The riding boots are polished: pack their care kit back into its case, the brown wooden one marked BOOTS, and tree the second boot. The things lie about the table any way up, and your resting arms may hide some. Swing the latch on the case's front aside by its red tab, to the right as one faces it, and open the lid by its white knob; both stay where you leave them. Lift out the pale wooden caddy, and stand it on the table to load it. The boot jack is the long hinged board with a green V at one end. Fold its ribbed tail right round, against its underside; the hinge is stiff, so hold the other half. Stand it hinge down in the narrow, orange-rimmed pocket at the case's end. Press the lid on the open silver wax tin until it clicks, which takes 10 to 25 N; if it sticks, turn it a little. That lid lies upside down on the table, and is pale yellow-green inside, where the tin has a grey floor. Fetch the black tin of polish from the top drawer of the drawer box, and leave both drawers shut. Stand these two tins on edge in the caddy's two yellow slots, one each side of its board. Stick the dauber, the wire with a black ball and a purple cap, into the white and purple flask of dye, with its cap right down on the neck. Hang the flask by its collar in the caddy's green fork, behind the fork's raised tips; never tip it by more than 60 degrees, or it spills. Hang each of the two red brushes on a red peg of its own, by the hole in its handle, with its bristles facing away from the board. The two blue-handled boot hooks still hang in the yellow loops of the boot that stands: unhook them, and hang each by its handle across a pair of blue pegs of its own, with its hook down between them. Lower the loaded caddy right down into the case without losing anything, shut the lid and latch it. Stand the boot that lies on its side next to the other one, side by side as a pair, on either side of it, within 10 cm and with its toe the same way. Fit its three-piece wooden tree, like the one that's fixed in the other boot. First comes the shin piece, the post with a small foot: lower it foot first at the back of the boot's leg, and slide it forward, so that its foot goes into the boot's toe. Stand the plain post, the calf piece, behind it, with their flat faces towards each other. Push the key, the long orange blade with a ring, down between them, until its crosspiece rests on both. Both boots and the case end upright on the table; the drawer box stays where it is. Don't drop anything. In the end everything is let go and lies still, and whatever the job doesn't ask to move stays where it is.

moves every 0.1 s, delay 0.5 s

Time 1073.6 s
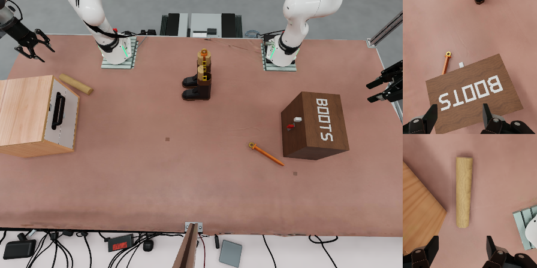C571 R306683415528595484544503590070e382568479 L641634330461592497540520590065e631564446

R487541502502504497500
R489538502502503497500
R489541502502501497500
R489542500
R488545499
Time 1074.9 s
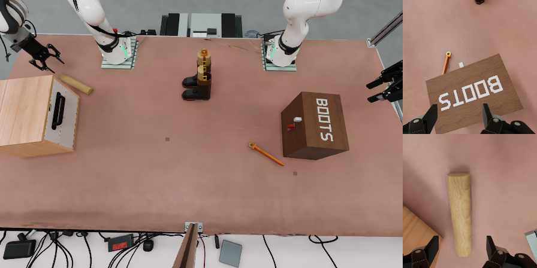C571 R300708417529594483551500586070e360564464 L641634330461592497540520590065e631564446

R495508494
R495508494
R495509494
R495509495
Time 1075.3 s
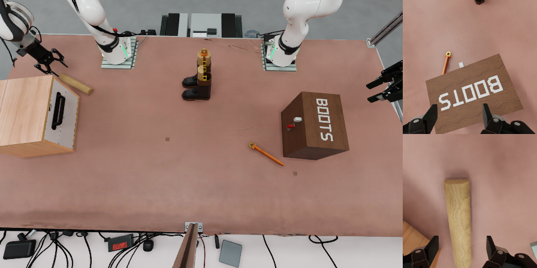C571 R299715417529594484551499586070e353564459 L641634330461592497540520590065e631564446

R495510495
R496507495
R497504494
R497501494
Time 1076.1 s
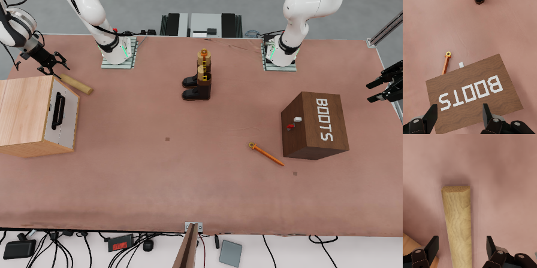C571 R298721417529594484551499586070e347565454 L641634330461592497540520590065e631564446

R499500496
hold
hold
hold
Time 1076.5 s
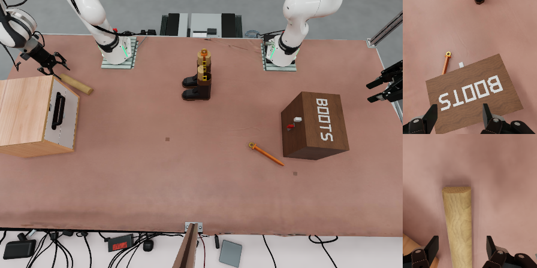C571 R297721417529594484550499587070e347566453 L641634330461592497540520590065e631564446

hold
R502498500
R502498500
R501498500
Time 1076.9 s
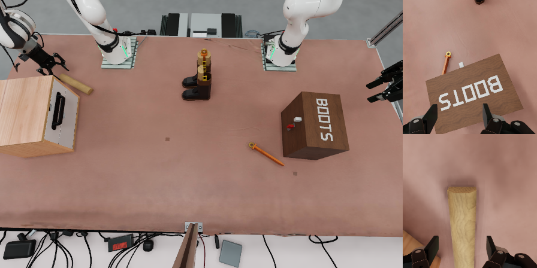C571 R297721416529594484548500588070e346566453 L641634330461592497540520590065e631564446

hold
hold
hold
R503507497
R506516495
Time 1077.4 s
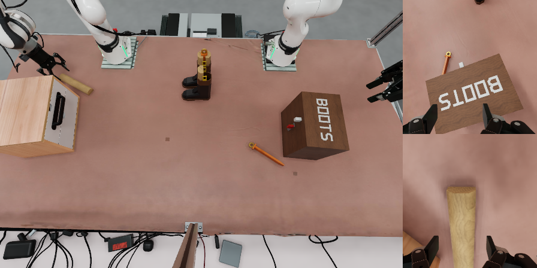C571 R297721416530594484548500588070e346566452 L641634330461592497540520590065e631564446

R506516495
R507522496
R505524497
R504524497502499502500
R503523498502499502500
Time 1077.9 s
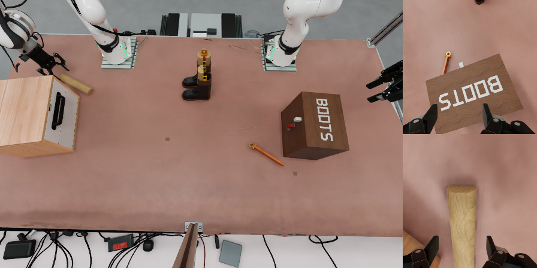C571 R297721415530594483549500587070e345566452 L641634330461592497540520590065e631564446

R502519498502499503500
R501517498502499503500
R500515498502499503500
R500515498
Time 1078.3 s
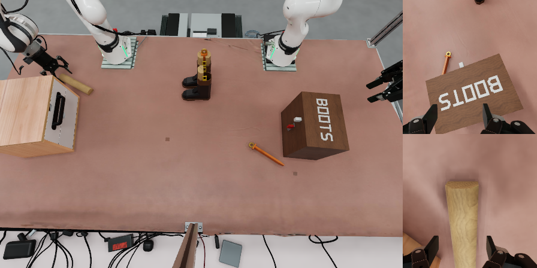C571 R299725414531593482549501587070e343567449 L641634330461592497540520590065e631564446

R500515499
R500514500
R499511500
R498509500
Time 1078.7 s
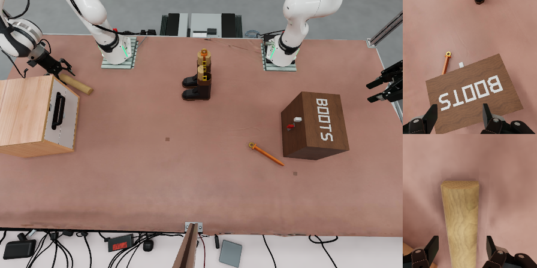C571 R301729413531593482549500587070e340568445 L641634330461592497540520590065e631564446

R498507500
R498506500
R498506500
R499505501
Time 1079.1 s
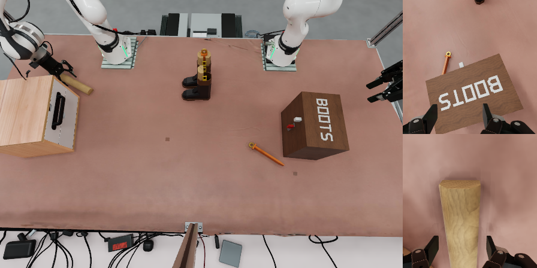C571 R302732413531593482549501587070e339569443 L641634330461592497540520590065e631564446

R500504501
R501502502
hold
hold
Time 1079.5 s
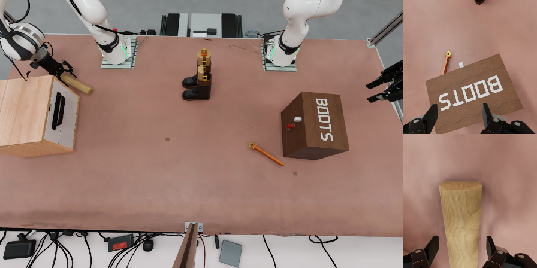C571 R301732412531594482549501587070e338570442 L641634330461592497540520590065e631564446

hold
hold
R500499500500501500460
R500499500500501500460
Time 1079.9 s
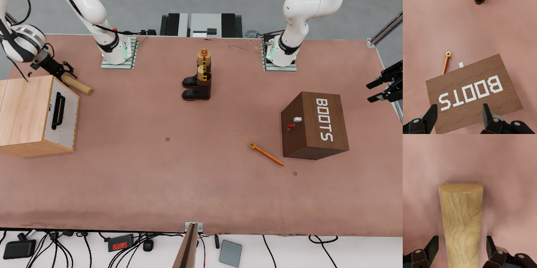C571 R301734413529594484548500588070e337570441 L641634330461592497540520590065e631564446

R500499500500500500460
R500499500500500500460
R500499500500500500460
R500499500500500500460
R500499500500500500460
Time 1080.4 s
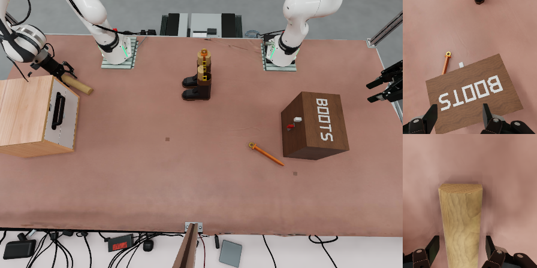C571 R301734413529594484548500588068e337570441 L641634330461592497540520590065e631564446

hold
hold
hold
hold
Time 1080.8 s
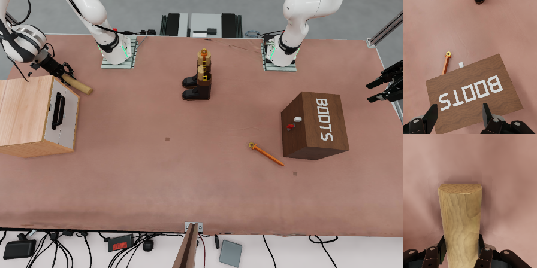C571 R301734413529594484548500588046e337570441 L641634330461592497540520590065e631564446

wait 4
R498488498
R495477496
R492463494
R492451491
R498443491498500499490
R503439492499499499490
R507449496
R512451498501498500490
R516452502502497500490
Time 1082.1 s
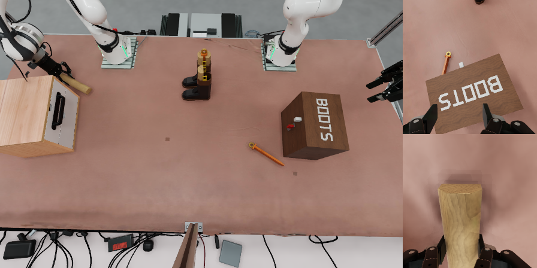C571 R300732412528595486548499588046e339569443 L641634330461592497540520590065e631564446

R520451503503496500490
R517460503502497500490
R519459502502497501490 L492500502501498500500
R521459503502497501490 L484500504502497500500
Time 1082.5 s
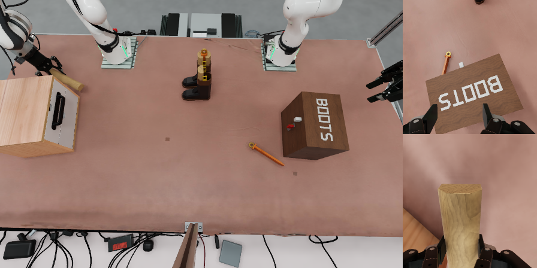C571 R298716409528595486547499589046e350565455 L641634330461592497540520590065e631564446

R524455503503496501490 L477500506502496500500
R519463504502497501490 L479499506502496500500
R521462504503496501490 L471499509502495499500
R524462504503496501490 L464499512502493499500
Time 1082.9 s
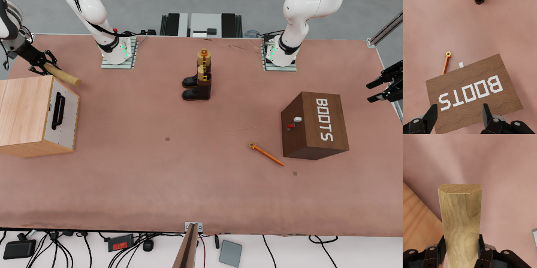C571 R302704407529595488543498590046e360564464 L641634330461592497540520590065e631564447

R528459503503495501490 L456500514502492499500
R522466503503496501490 L464501511501493498500
R523465501503496501490 L464502511500493498500
R526465499503495501490 L463502511500493498500
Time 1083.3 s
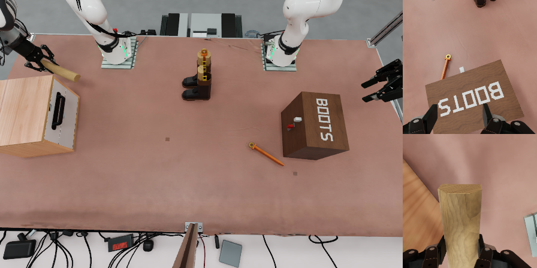C571 R307693405529595491540497592046e369565471 L636634331461592498538518591065e630564448

R531463497503494501490 L458503511500492498500
R526467497502495501490 L465502509500493498500
R528467495502495500490 L463502509500493499500
R531466494501495499490 L462501510500493499500
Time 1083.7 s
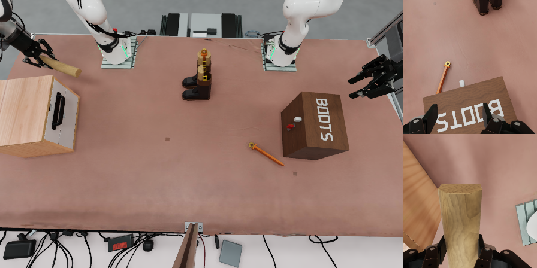C571 R314684405530595493536495593046e378567478 L624633334461592500533514593065e628563452

R536465492501494499490 L457501510500492499500
R531469491501496499490 L463501508500493500500
R535470489500496498490 L461501509500493500500
R539470489500495497490 L460501509500493500500
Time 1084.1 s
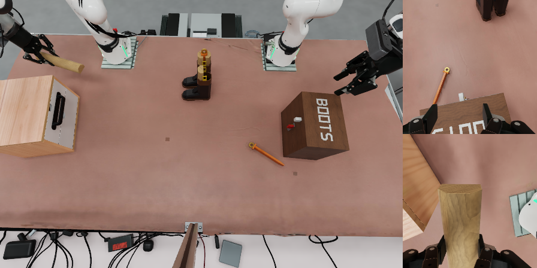C571 R321677404530595496531494595046e383569483 L614633337463593500529512595065e627563457

R544469488500494496490 L455500510500492500500
R537473489500495497490 L461500508499493501500
R538474489500495497490 L459499508499493502500
R541475488500495496490 L458499509499493502500
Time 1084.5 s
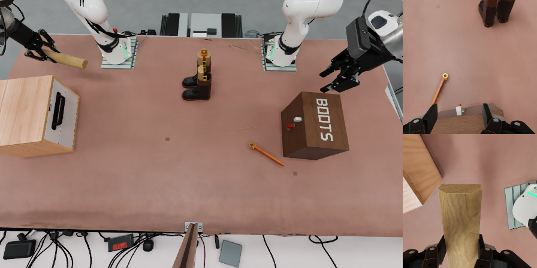C571 R330670402530596500525492596046e387572488 L602634341465594501524508597065e625563461

R546474488500495496490 L453499510500492502500
R539477489500496496490 L459499508500493503500
R540478490500495496490 L457499509500493503500
R542479489499495495490 L455498509500493504500
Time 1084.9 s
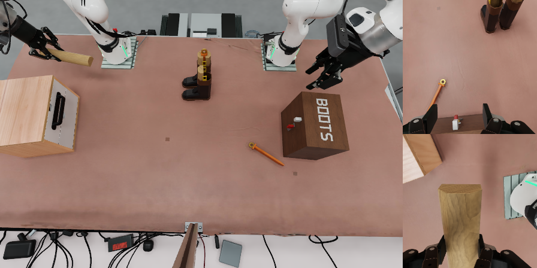C571 R339665400531595502520491598046e389574492 L592634344467594501520506598065e624563463

R548479488500494494490 L450498510500492504500
R540481490500495495490 L457498508500493504500
R542482490500495495490 L456498509500493504500
R544483489500495494490 L455498509501493504500
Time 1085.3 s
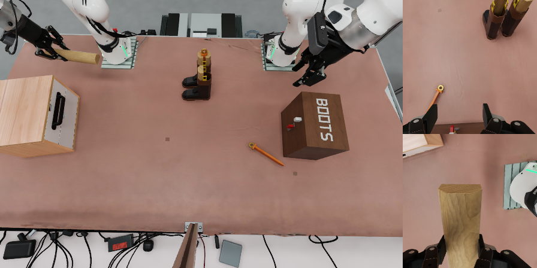C571 R351660397533594505514490599046e388576495 L579635347469595501516504599065e623564465

R549483488500494492490 L450498510501492504500
R541485491501495493490 L457498508501493504500
R542487490501495492490 L455498507501493504500
R544489488502494491490 L453498506501493504500
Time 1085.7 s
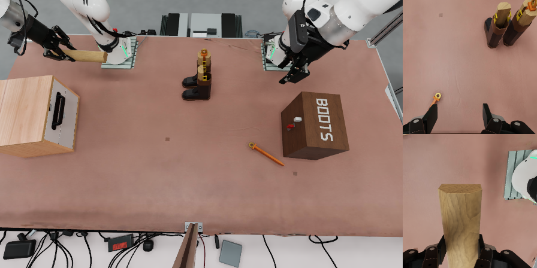C571 R362658394536593506508490599046e387576496 L568635351470595500511503599065e622564466

R550490486502493490490 L448498506502493504500
R542491487503494491490 L454498504502494504500
R542494485504494490490 L452498503502494504500
R544496483504494488490 L449499502503494504500
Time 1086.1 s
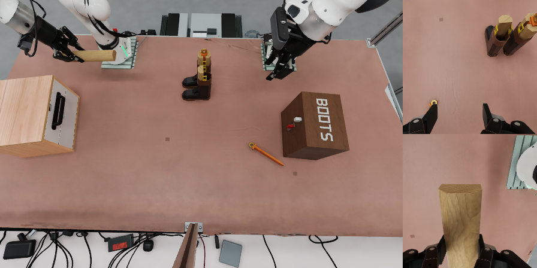C571 R373656391540591508502491600046e386576497 L557635355471596500506502600065e621564466

R549498480504494486490 L444499502503493504500
R541498481503494488490 L451499500503495504500
R540501480503494486490 L451499500503495503500
R541502480503494485490 L451500500503494503500
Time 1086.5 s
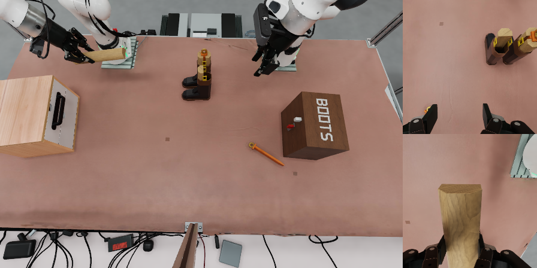C571 R385655390545589510495491600046e384575497 L546635359472596499501502600065e620564466

R545504479503493482490 L447500501503493502500
R537503481502494485490 L455500499502495501500
R535505481502494485490 L454500499502495501500
R534506481502494484490 L452500499501495501500
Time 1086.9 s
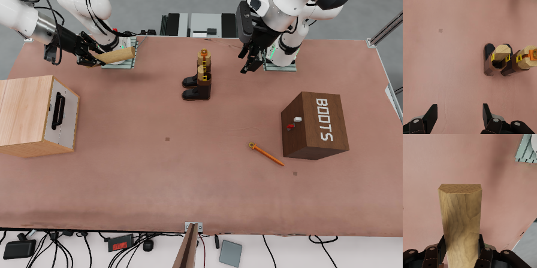C571 R395656388552584514491489599046e381573493 L535635362471596499496500600065e619564464

R537507481503494482490 L447501500502494501500
R531505483503495484490 L454501499501495501500
R530507483503495484490 L452501500502495501500
R529508482503496483490 L451501499502494501500
